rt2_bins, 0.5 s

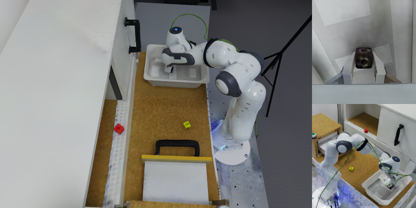R 358 -423 28, 0 0 -100, -27 -96 0, 34. Camera 452 422 1139, 0 -45 -89, -100 -3 2

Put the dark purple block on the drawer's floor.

0 128 136 204 128 128 128 255
